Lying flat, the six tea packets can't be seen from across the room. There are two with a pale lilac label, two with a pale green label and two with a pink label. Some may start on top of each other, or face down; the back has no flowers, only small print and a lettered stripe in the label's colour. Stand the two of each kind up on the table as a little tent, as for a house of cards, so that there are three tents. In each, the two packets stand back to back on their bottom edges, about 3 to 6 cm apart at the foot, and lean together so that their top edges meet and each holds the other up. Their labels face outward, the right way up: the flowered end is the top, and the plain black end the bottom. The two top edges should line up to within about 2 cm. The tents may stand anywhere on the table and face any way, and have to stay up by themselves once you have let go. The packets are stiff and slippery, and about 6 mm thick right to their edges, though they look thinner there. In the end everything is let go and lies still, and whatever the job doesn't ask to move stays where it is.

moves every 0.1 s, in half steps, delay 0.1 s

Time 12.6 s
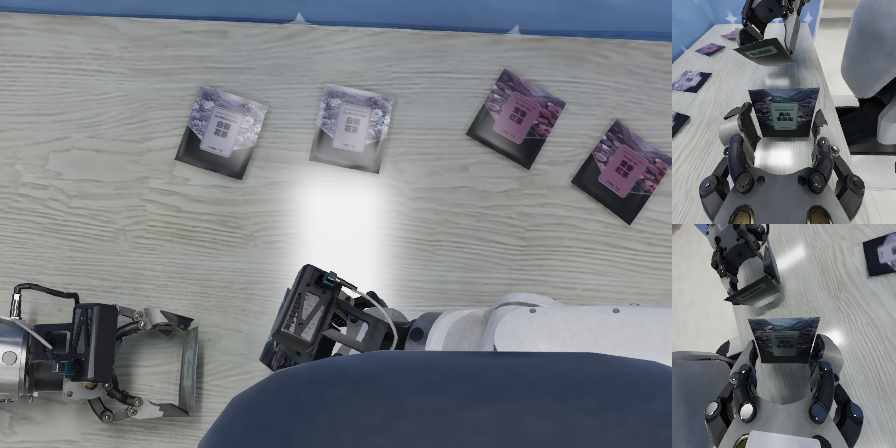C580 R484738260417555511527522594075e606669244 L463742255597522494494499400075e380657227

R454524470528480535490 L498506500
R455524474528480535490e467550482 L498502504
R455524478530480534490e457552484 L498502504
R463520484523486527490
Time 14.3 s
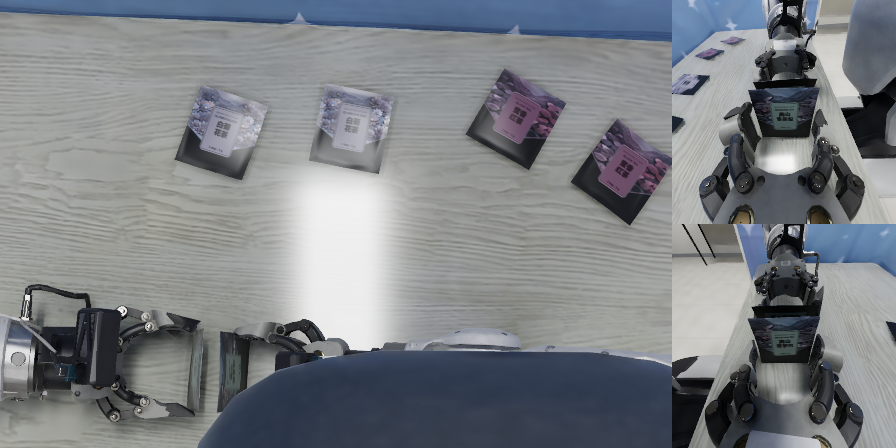C580 R469746255402521506506499600075e593683241 L465746256598521494494501400075e383662228

R500512498 L502510496
R504510498 L500510494
R506508500 L498508494
R506508500 L496508494
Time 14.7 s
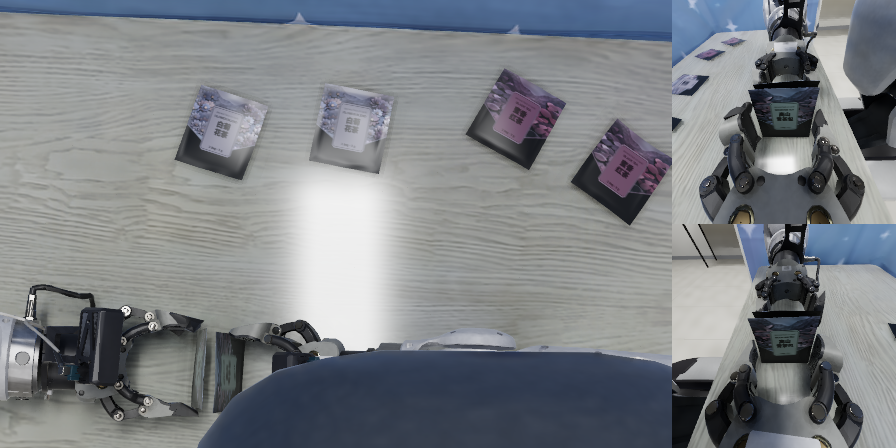C580 R469746255402521506506499600075e592683241 L466746256598520494494501400075e384663229

R504508500 L496508494
R504508500 L496508494
R504508500 L496506494
R500500500500500500490 L500500500500500500490
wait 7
R500500500500500500514 L500500500500500500514
R500500500500500500512 L500500500500500500513
R500500500500500500508 L500500500500500500509
hold
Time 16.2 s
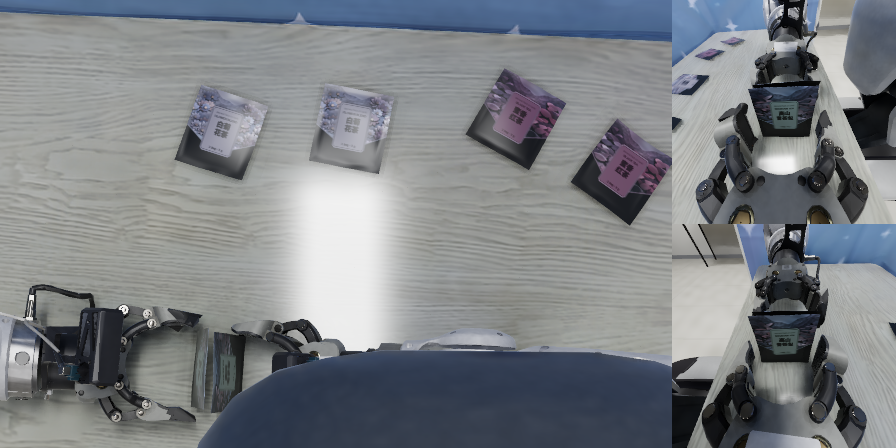C580 R469746255402521506506499600085e592683241 L466746256598521494494501400086e384663229

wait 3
R502498500500500500507 L498500500500500500507
R504498500500500500507 L496498500500500500507
R514494499500500500505 L486496501500500500505
R524492499 L474492501
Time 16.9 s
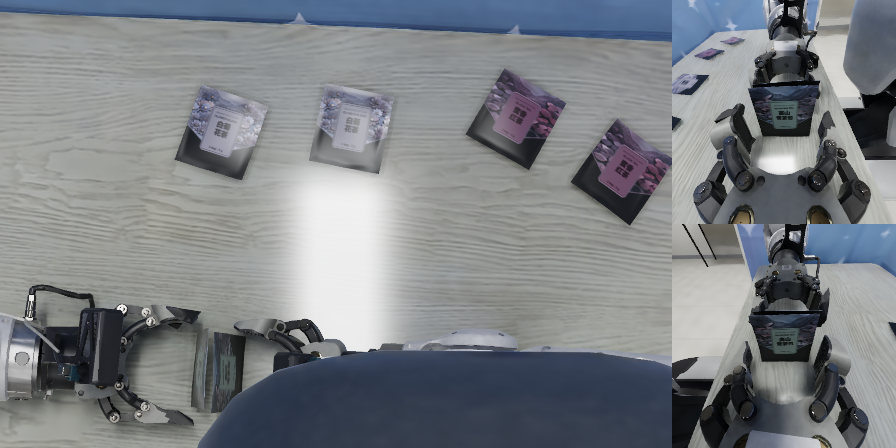C580 R471746254402521506506500600091e595682241 L464746256598520494494501400093e383662228

R542484500 L454484504
R556478499 L442476505
R553488515496498492500 L460486506
R542502530491496484500 L486496503
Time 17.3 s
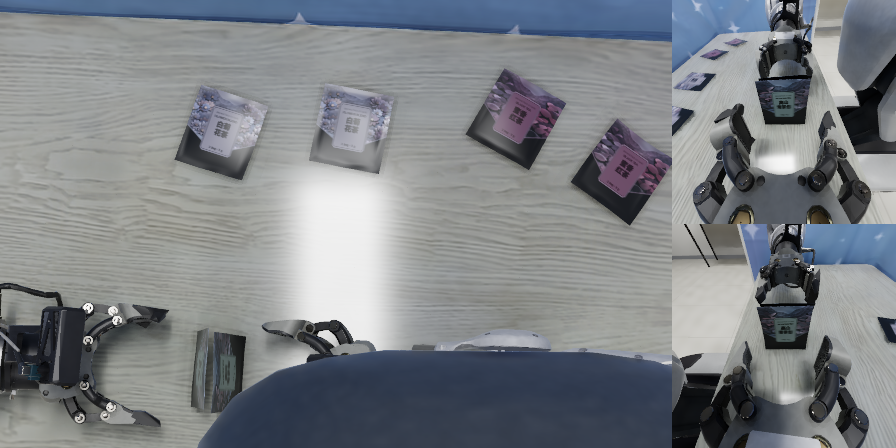C580 R479744254403524504504502600092e600678241 L456743256598521495494501400093e381659228

R545504556489494477505
R556504569486492471505
R561498585488492467505
R559498585490494466500e511460523
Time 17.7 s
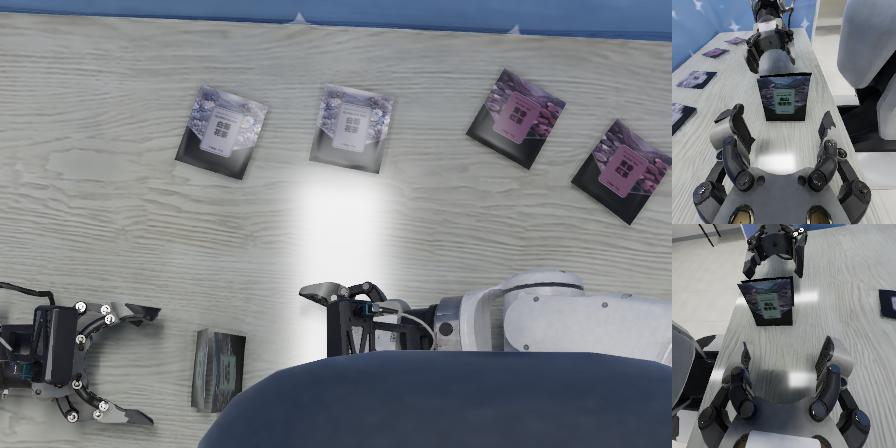C580 R492746267412546492499514599097e605669246 L456743256598521494494501400093e381659227

R557496589494496466500e505466522
R557496589494500464500
R557494591496502464505
R553492589496500464505
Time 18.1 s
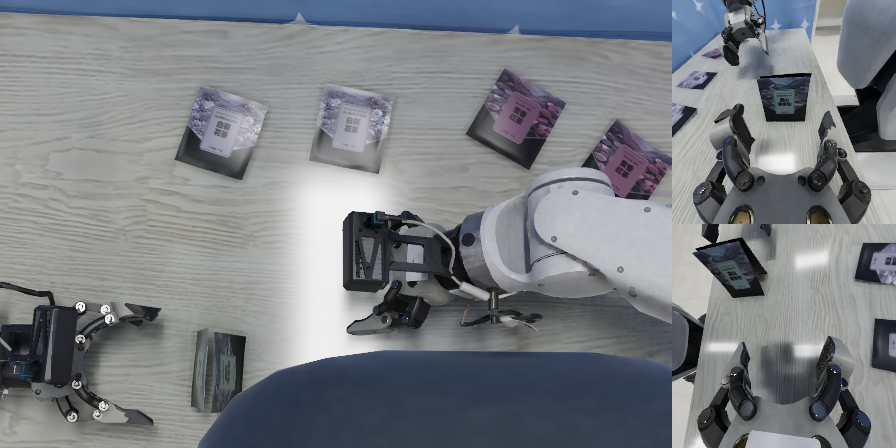C580 R504747283427568488503520598100e604661252 L456742256598521494494501400093e381659227

R555494589498502462505
R555492589500506462500
R558496583500508462500e477478525
R560498581502510462500e475484523
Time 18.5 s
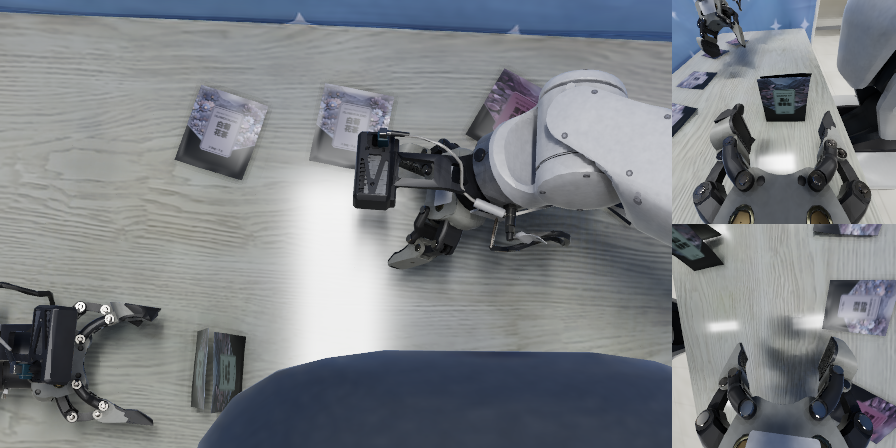C580 R516747298447584489511520597103e600655258 L456742256598521494494501400093e381658227

R560498577502514464500
R562498575504516462500
R568504568504520462500
R569506560502522464500
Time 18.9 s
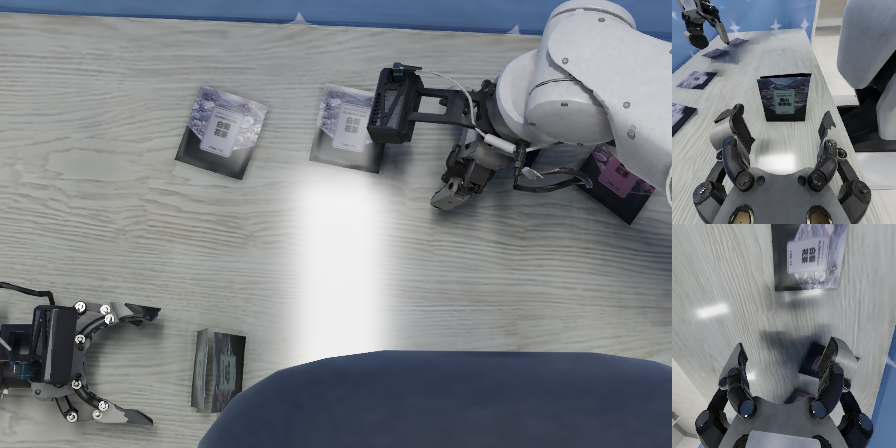C580 R532748314474597496531512594103e594652263 L456742256598521494494501400093e381658227

R575512552502524464500
R577514550504526464500
R562512535503522472500
R547510524501518480500e482516503
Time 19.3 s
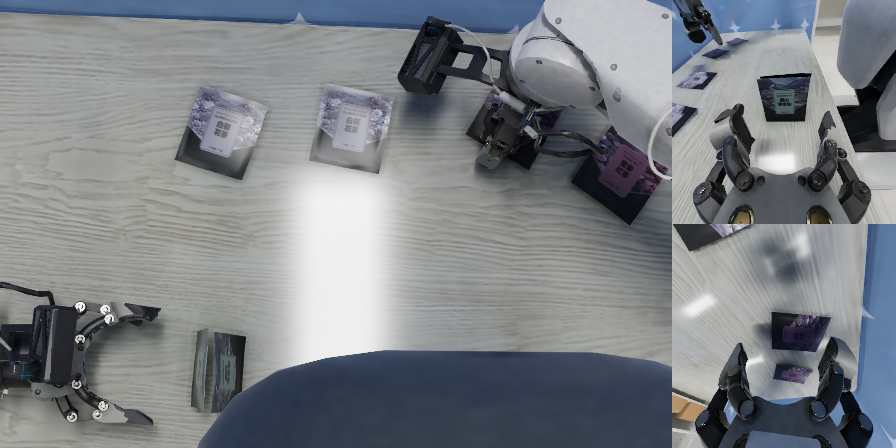C580 R547750323497600500548501588103e589651265 L456742256598521494494501400093e381658227

R523506511499510490500e490514499
R500504500
R494500498
hold
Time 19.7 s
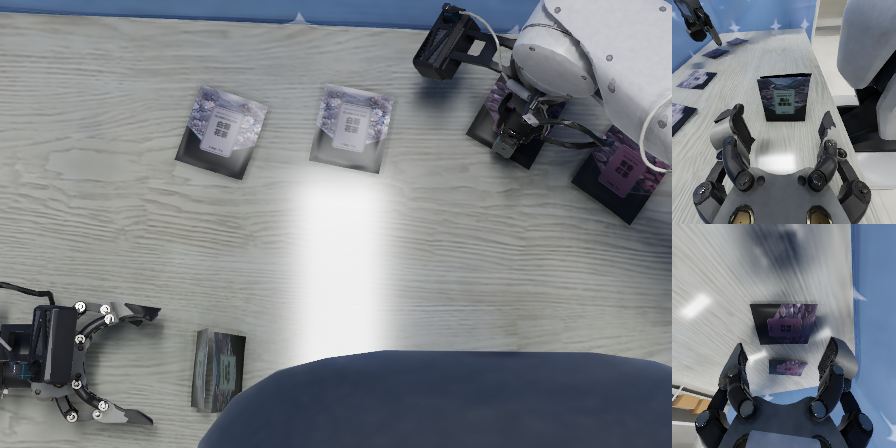C580 R549751323500600500550500586103e587653265 L456742256598521494494501400093e381658227

hold
R496518500500502500500
R494534500502504500500
R496540498
R498536496
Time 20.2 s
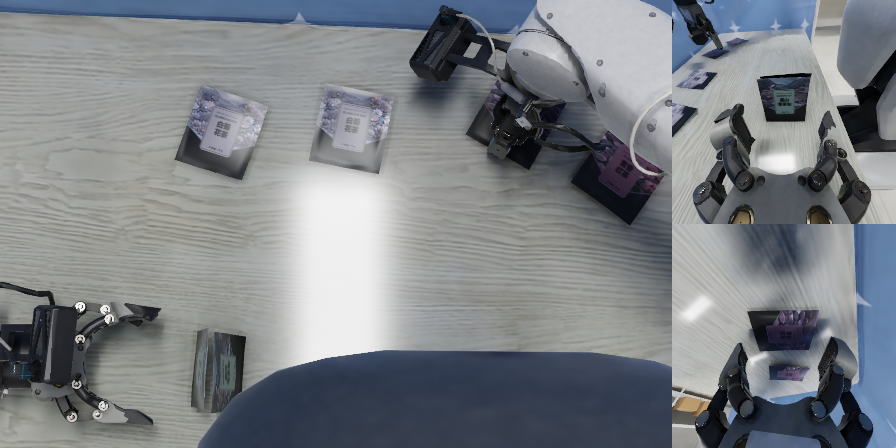C580 R548756324499600501552500585103e585655265 L456742256598521494494501400093e381658227

R500524498498500498489
R500516498498500498489
R500508500500500500474
R500504498500498500479
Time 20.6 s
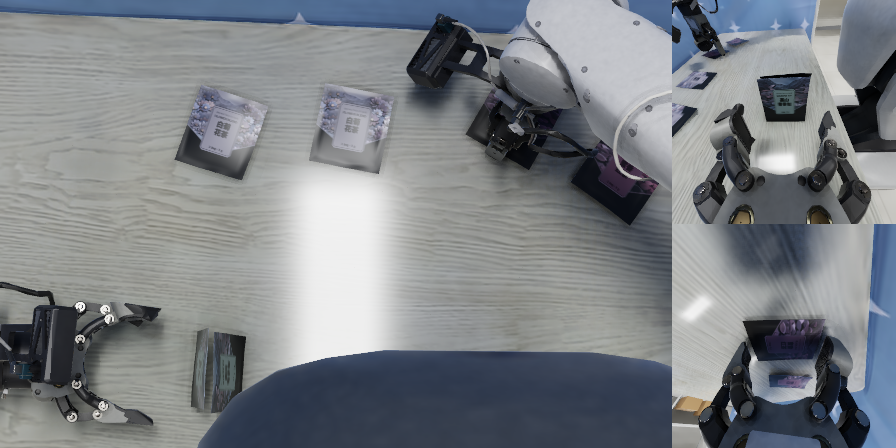C580 R547759323500600500552500585088e583657265 L456742256598521494494501400093e381658227

R502500500502500500486
R504498502500500500490
R502498500500500500490
R504500500500500500490
R502500502
hold
R502492502 L495502510501494510500
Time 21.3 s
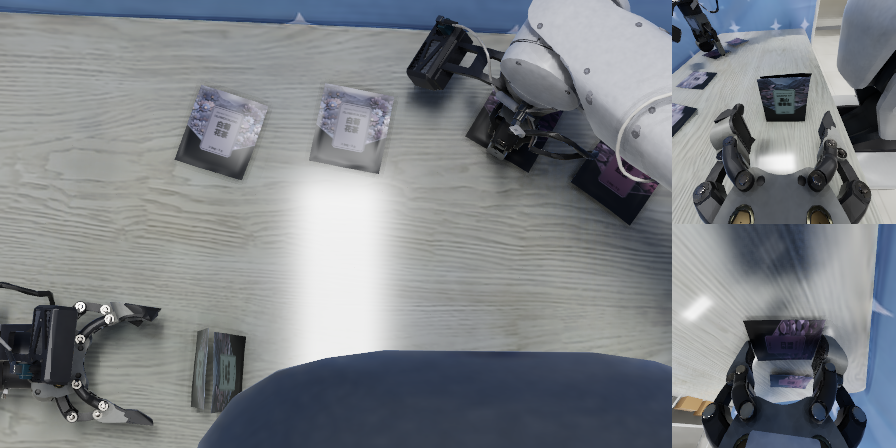C580 R548759323500600500552500585085e584657265 L456742256598521494494501400093e380657227

R500486500 L491506519499490522500
R502472502 L486506531500484534500
R502460502 L484508541500480540500
R488466495502506500490 L482506547498480542500
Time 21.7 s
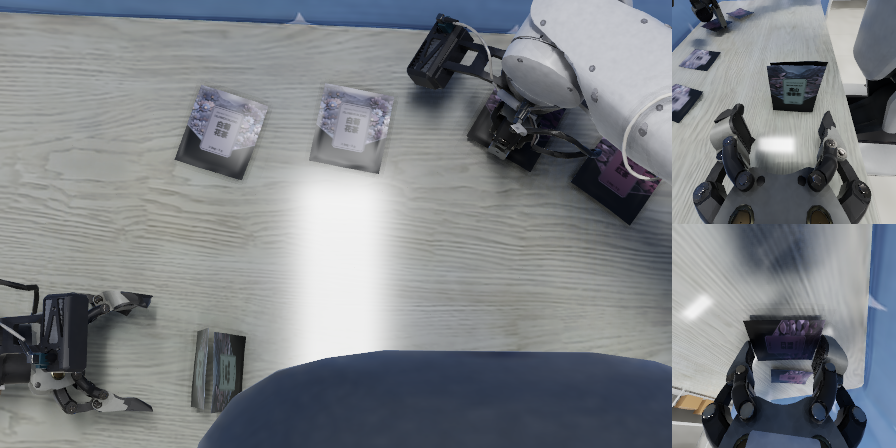C580 R548754323500600499552501585085e586655265 L453745262590543505506499400093e377650225

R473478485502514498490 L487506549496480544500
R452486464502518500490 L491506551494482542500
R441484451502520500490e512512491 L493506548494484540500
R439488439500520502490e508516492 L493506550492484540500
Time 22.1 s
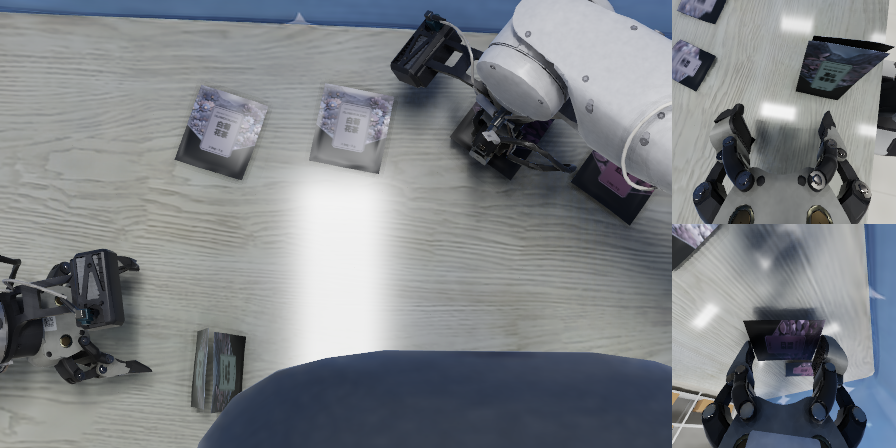C580 R538750315502600502565498576078e588654265 L449749273566574513522498402093e375644224

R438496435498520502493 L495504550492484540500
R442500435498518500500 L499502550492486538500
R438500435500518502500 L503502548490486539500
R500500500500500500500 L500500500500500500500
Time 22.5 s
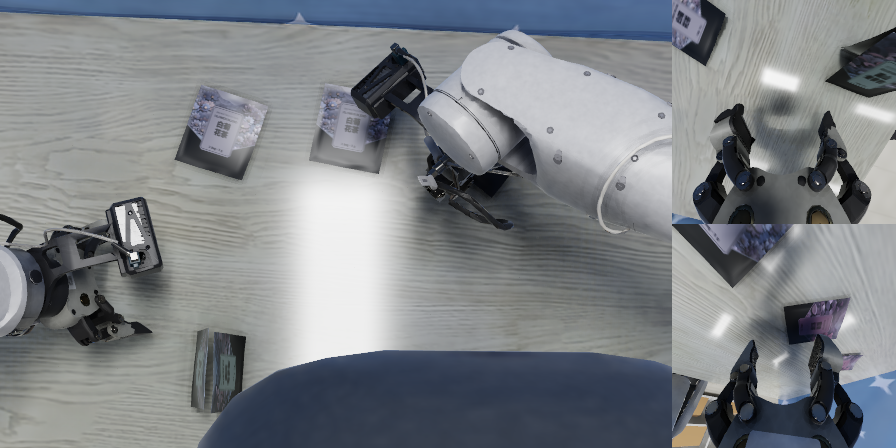C580 R528750304502600502575498566074e588656264 L446751281541590513532499405093e375645226

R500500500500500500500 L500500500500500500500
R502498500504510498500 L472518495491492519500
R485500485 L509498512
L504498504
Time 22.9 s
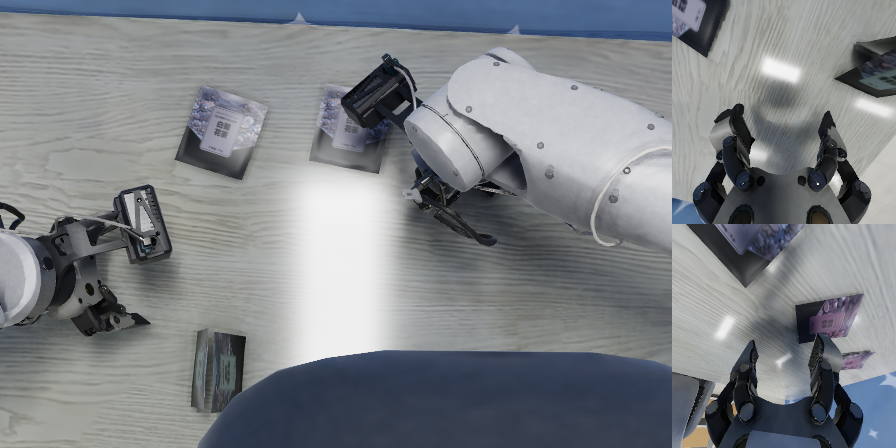C580 R528750304502600502575498567074e588656264 L446751281541590513532499405093e376646228

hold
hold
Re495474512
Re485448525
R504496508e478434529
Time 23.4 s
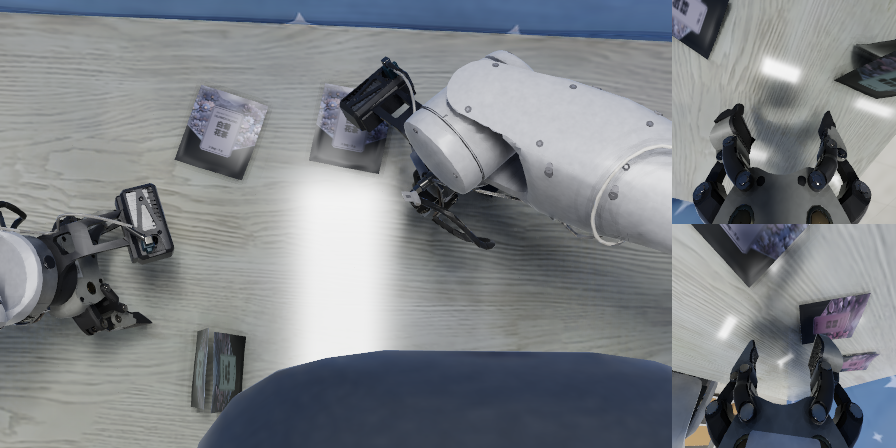C580 R528750303501600501575499566074e587653265 L446751281541590513532499405093e376646228

R504496506e471430528
R506498508e465426526
R511496513e457422524
R513496513e451418523
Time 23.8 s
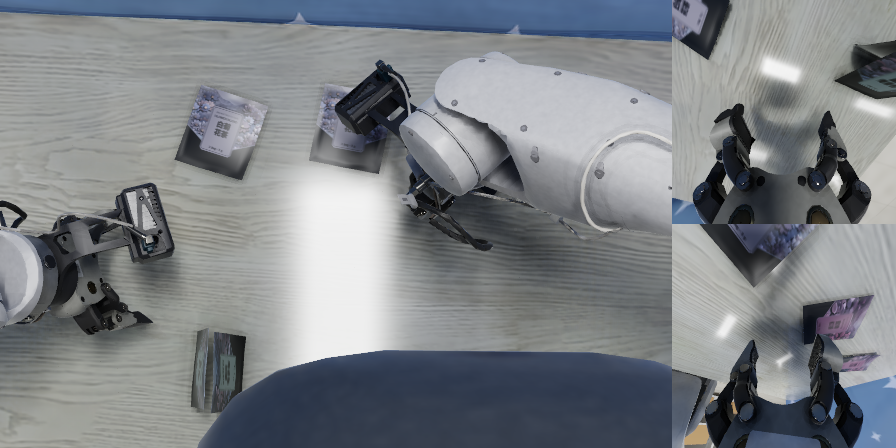C580 R526750303500600500574499568074e582642270 L446751281541590513532499405093e376646228

R515496513504504498500e443418519
R515498513502504498500e437422515
R517496511502504498500e431426512
R515496515504506498500e426430506
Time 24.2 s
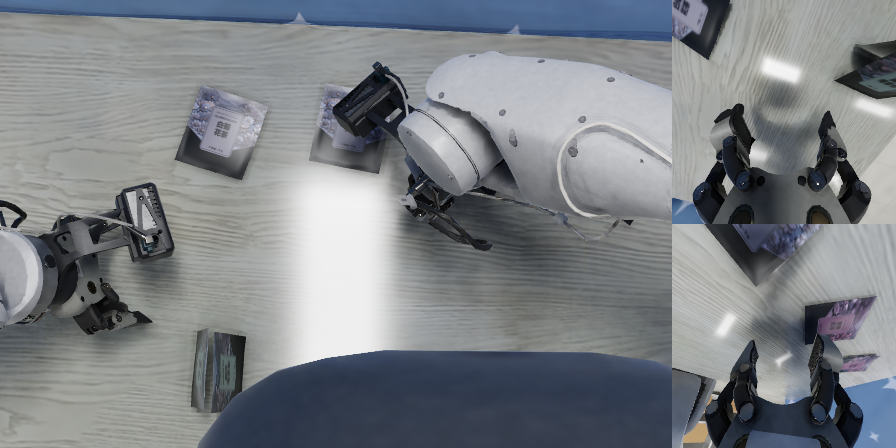C580 R527750303501600500573500568074e573632272 L446751281541590513532499405093e376646228

R515494515504506498500e420434502
R511496515504504498500e430448498
R511494517504504498500
R507496512502506502500
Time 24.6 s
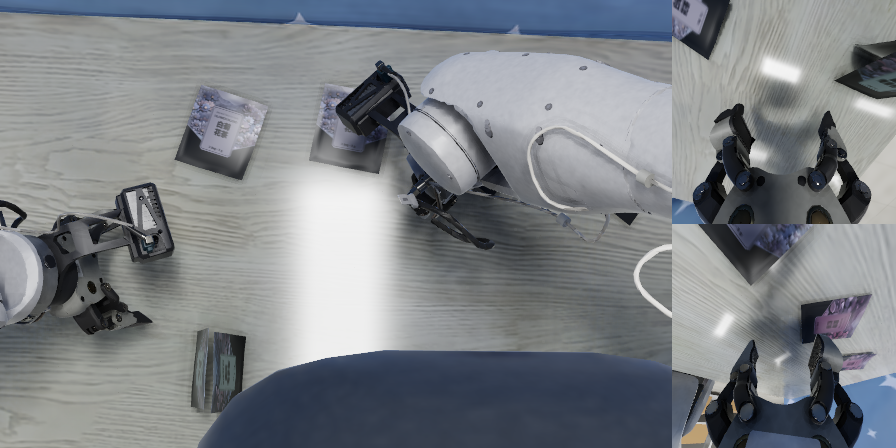C580 R528750303503600501573498568074e564625273 L446751281541590513532499405093e376646228

R504496508502506502500
R502498504
hold
hold
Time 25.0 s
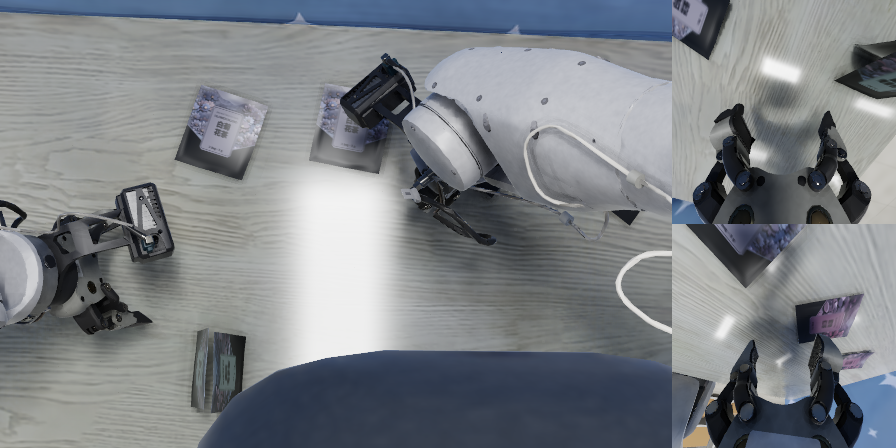C580 R528750304502600501575498566074e562623273 L446751281541590513532499405093e376646228

hold
hold
hold
R502500502500512500504
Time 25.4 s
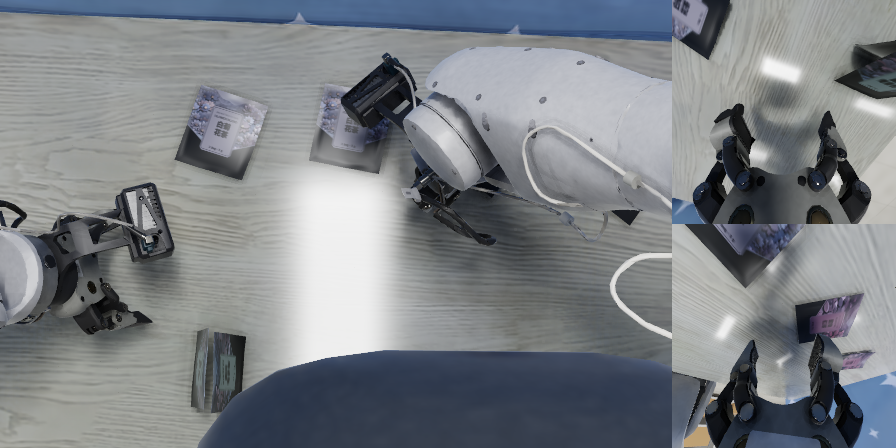C580 R528750304502600502575498566074e562623273 L446751281541590513532499405093e376646228

R506500506500524500500
R511498511500540502508
R515498513500550502506
R517498517500554502508
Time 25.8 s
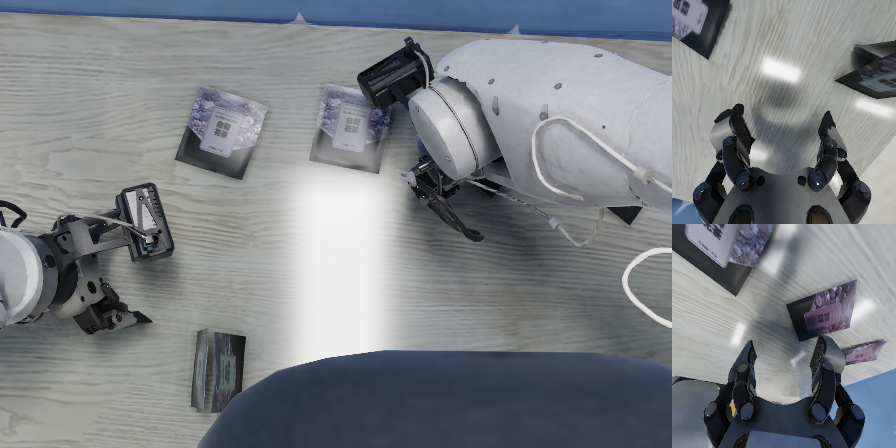C580 R531749307502600501592498539083e566624273 L446751281541590513532499405093e376646228

R517496519500554502506
R519496521500554502508
R519496521500554502506
R521498521498554502507
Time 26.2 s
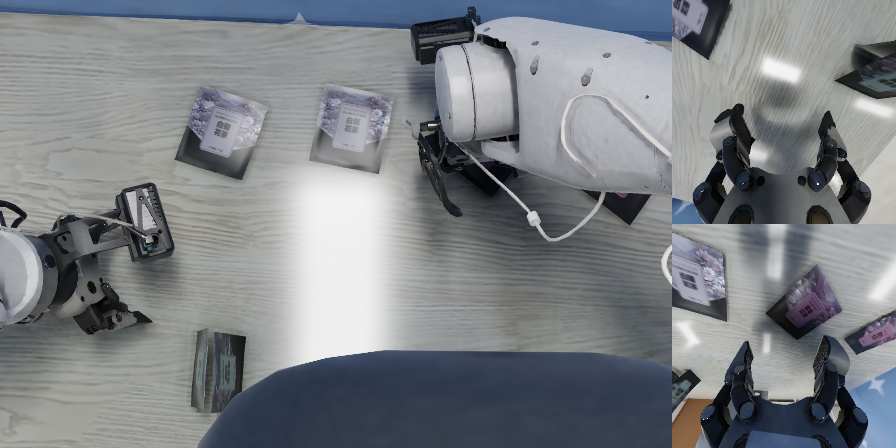C580 R535748311502600501600498500092e571627273 L446751281541590513532499405093e376646228

R519500519498554502505
R519504519500554502500
R519506517500552502500
R519508517500554502500
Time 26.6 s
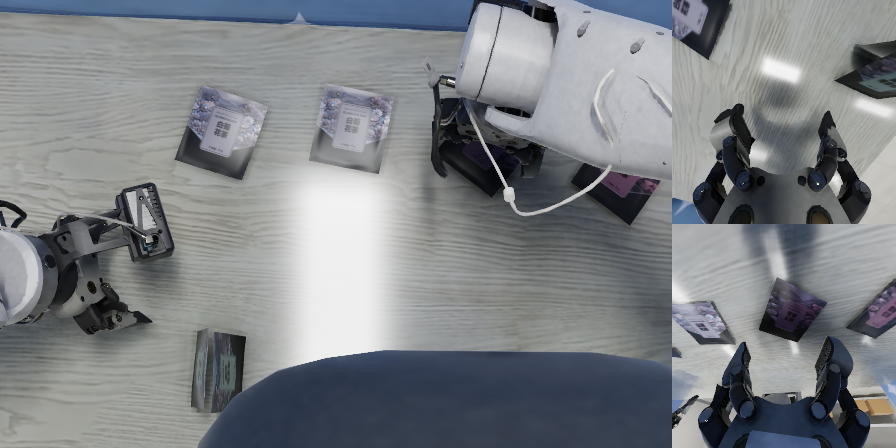C580 R539748315501600500592499462095e576631272 L446751281541590513532499405093e376646228

R517512517500554502500
R513514509498542502500e502512500
R508514506498534502500e492502502
R508506506502516500500
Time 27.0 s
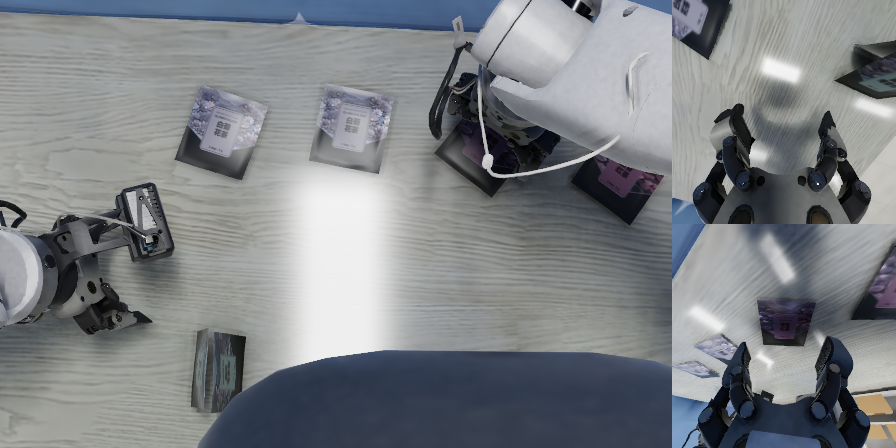C580 R540750317500600500578500437095e578634272 L446751281541590513532499405093e376646228

R504502502
hold
hold
hold
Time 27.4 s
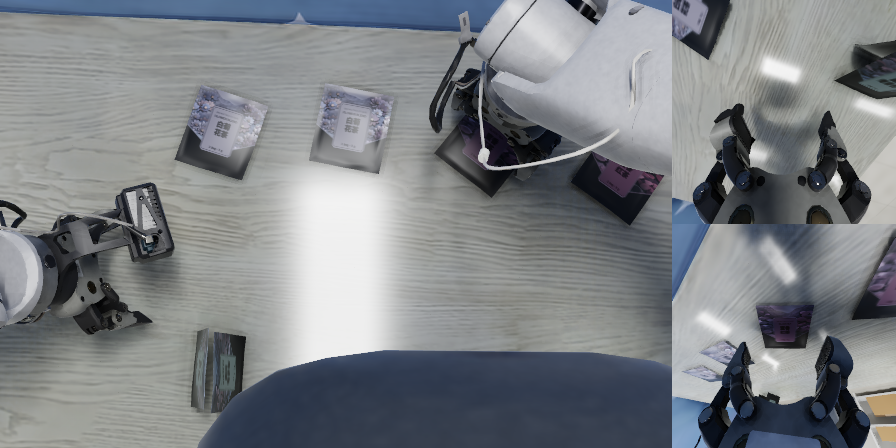C580 R541751318499600501577501436095e577636272 L446751281541590513532499405093e376646228

R500516500
R500534500498500498500
R500540494
R498538494e472518503
R498526496500500500487e474506503
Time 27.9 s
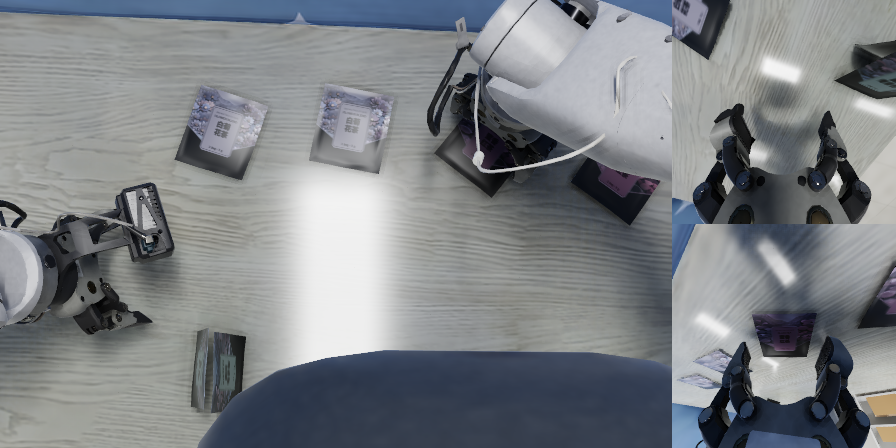C580 R541757318499600500577500436095e575638272 L446751281541590513532499405093e376646228

R500514498500498498487
R500506500500500500473
R498504500500500500480
R500502498500500500488
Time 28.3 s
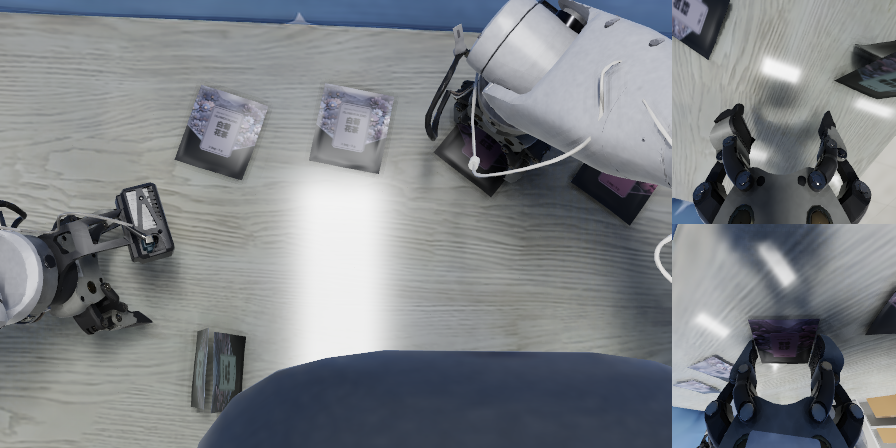C580 R541759318500600500577500436076e572639272 L446751281541590513532499405093e376646228

R500502498500500500489
R500502498498500500489
hold
hold
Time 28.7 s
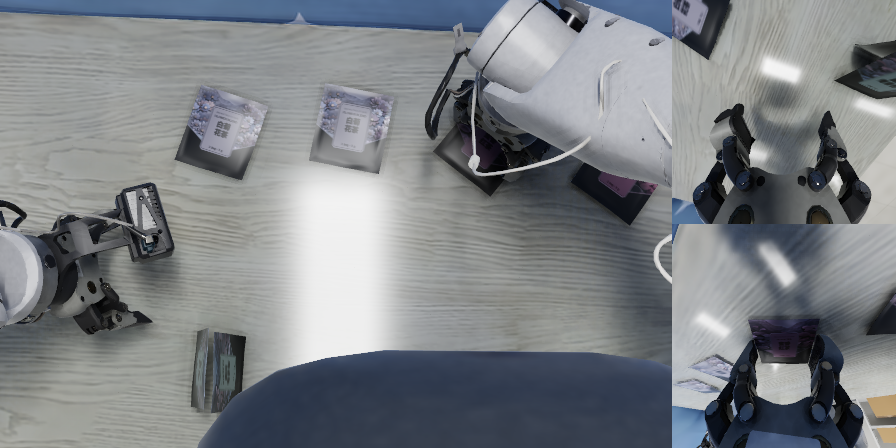C580 R541759318500600500577500436075e572639272 L446751281541590513532499405093e376646228

hold
R502496496 L496500498500502502500
R502490496 L492500498498502506500
R500474500 L486496497497504512500
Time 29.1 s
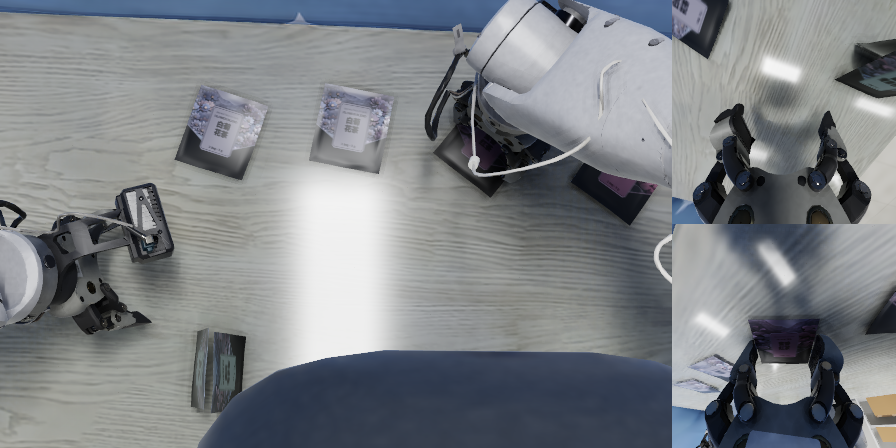C580 R541758317500600499577499437075e572637272 L444751281537592512532499405093e376646228

R500458504e498456504 L486492497497506514500
R484458495502510500490e494454502 L486490497497506514500
R471466486502516498490 L484490497497506516500
R450474469500520500490 L486490497497504514500
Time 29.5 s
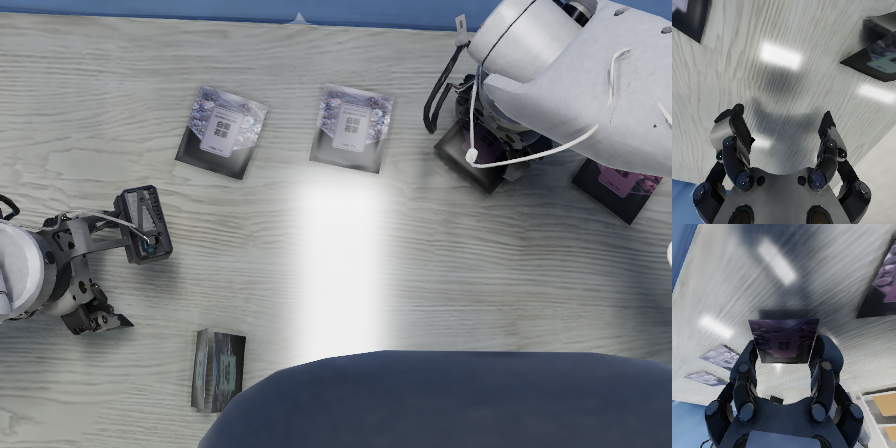C580 R537751315501600500571499429075e572631273 L440750280526596508528500404093e376645229

R440474463500524502490 L490490497499504510500
R444478463498520502490 L490492497498504508500
R444484465500518502490e468476502 L488494497499504510500
R438488463500520500490e460478502 L484496497497504510500
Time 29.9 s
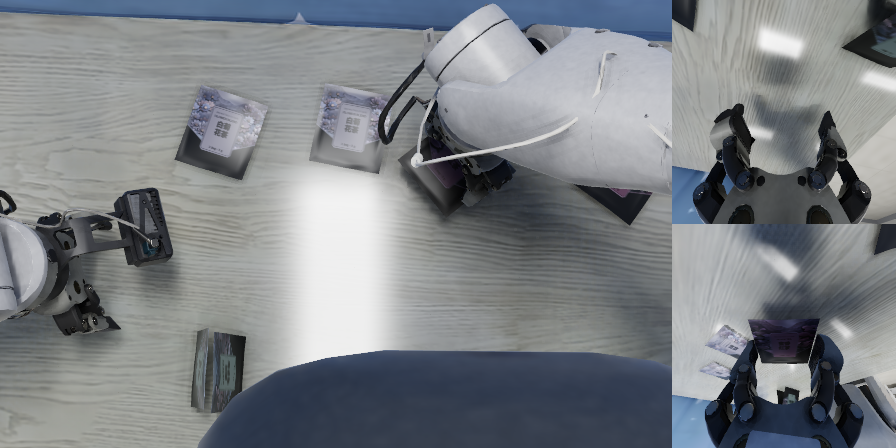C580 R526747307500600499557500418075e569628273 L437749279519598506526501403093e376645230

R442490463500518498490 L488496497497504510500
R436496463500520500490 L488498497499504510500
R436502459500520500490 L488498497499504510500
R436504457500518502490 L488500495497504510500
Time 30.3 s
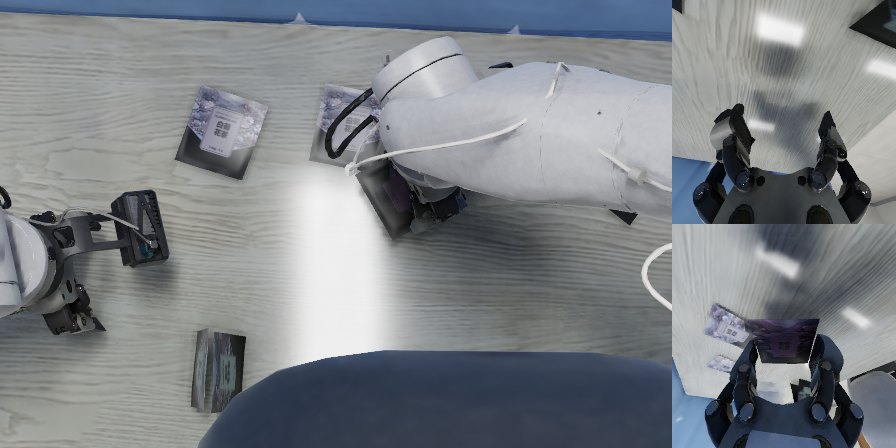C580 R516747301501600500545499411075e564628273 L434748279512599504524501403093e377645231

R438510455500520502490 L490502495497504510500
R438516459500522500490e490546501 L490504497497504510500
R442518459498520500490e498558500 L490506497497504510500
R458514470496514504490 L494504498
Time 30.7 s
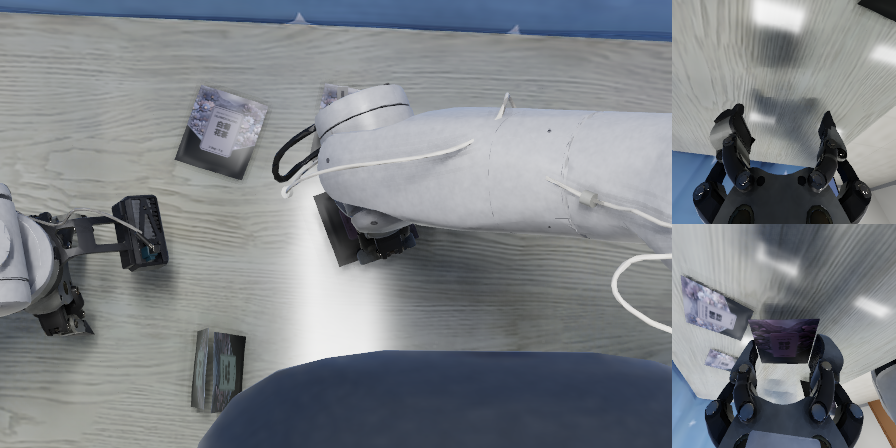C580 R504749293502600500530500405075e560633273 L431749278504600502522501402093e378646232

R471514482498512504490 L496504496498502504500
R473514485500514502490 L494506498498502506500
R473516481500512500490e508550494 L496506498
R479510489500508500490e518554493 L498504498
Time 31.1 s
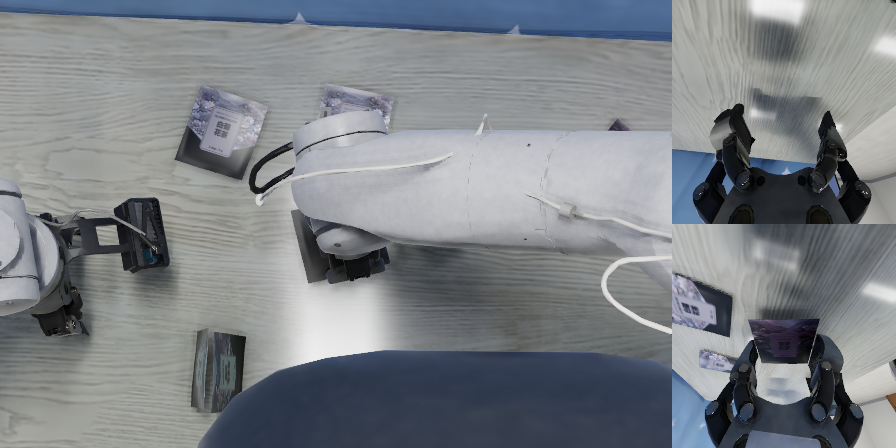C580 R499752289502600501522500402075e559640272 L431750278501600501521500402093e378647233

R487514491496506504490
R496516498
R498516500
R498514500e514538491
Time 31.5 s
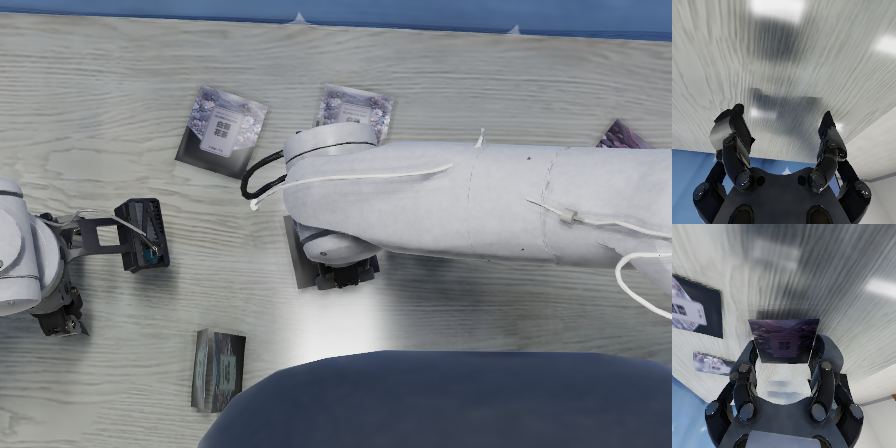C580 R499755289501600500520499402075e561646271 L431750278501600501521500402093e378647233

R496508500e518540491
R496512496
R498512500
R498510500
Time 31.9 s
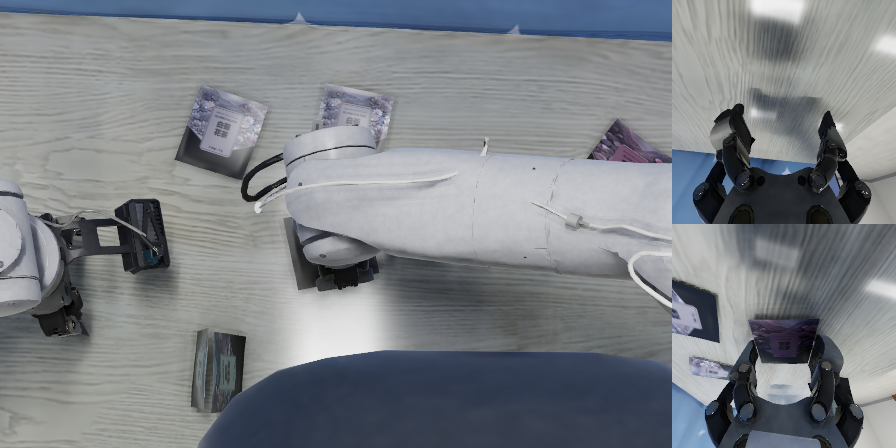C580 R499757289501600499520499402075e563652270 L431750278501600501520500402093e378647233

R498506500e506518494
Re508516496
hold
hold
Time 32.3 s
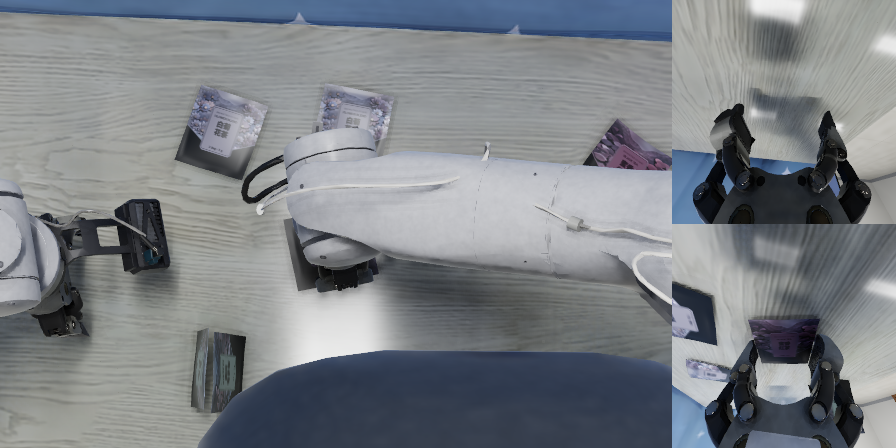C580 R498758288501600499520499402075e563653269 L431750278501600501520500402093e378647233

hold
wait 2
R498500500500500500519 L512498507
R500500500500500500519 L523494515500498500500
R500494500500500500514 L545490526
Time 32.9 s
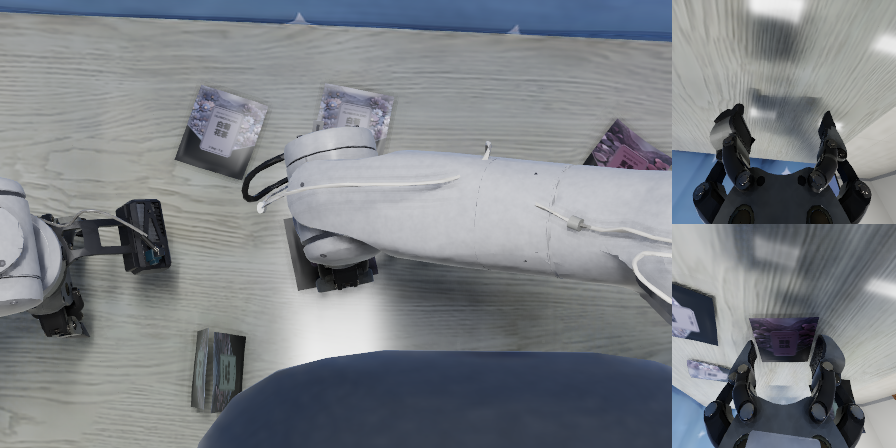C580 R498758289500600499520499402091e564653270 L433750279501600500521499402093e380649236

R500488500 L556486533500498500500
R500470500e518500499 L564486533
R500456500e524496501 L564486533500498498500
R516458501502494506500 L564488527
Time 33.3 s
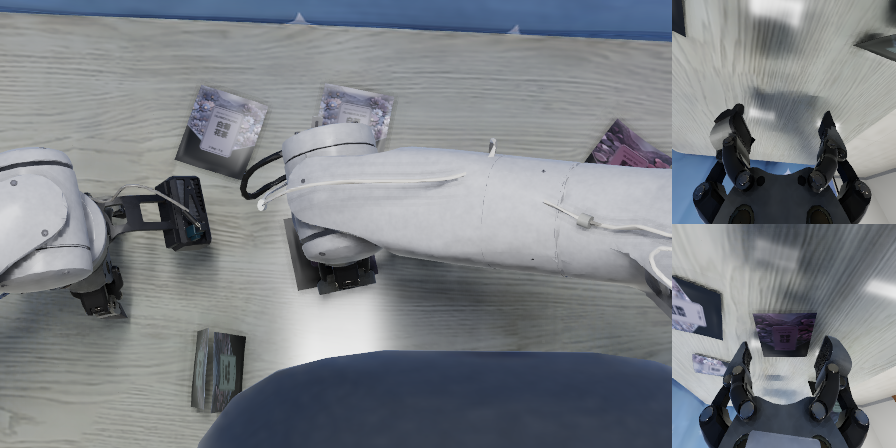C580 R498753289501600500520499402092e567652270 L443748283501600498523498403093e385653241

R536464504505488510500 L564488527
R557466515507486512500 L557490521
R563466521509484512500 L551492517
R563470523509486510500 L543494514
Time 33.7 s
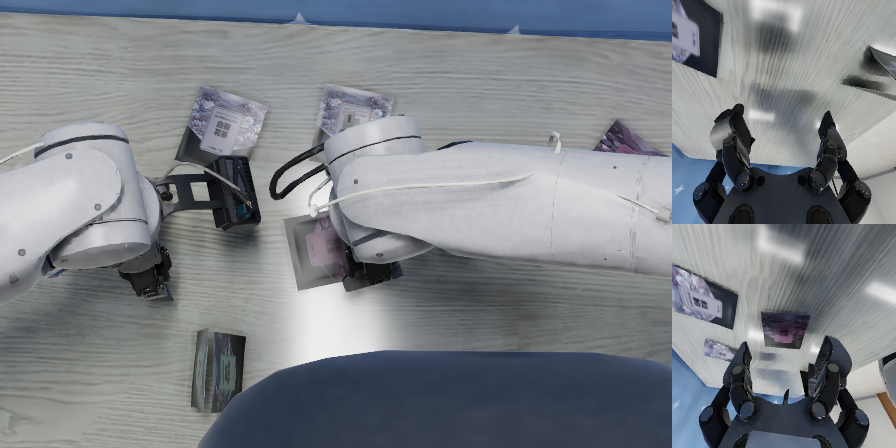C580 R507745291492600504531506405092e580647269 L454747287501600499523498403093e391658248

R564474527507486510500 L545494514
R566478531507484510500 L545494512
R566480535508486508500 L545494512
R564484535506486506500 L545494510e530496532
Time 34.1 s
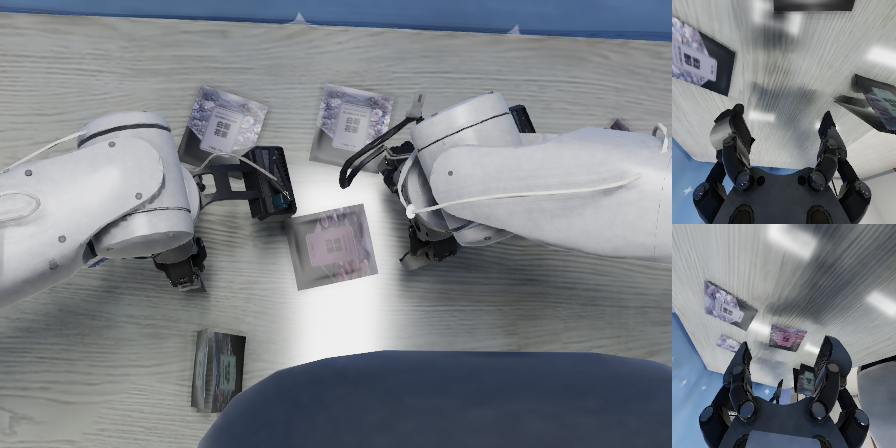C580 R519741297484598508542514410092e593642266 L462746289502600499523498403093e397660252

R564488537506484504500 L545496510e530494534
R566490541506486504500 L545496512
R568496540506488502500 L544496508
R570502542506488500500 L544498506
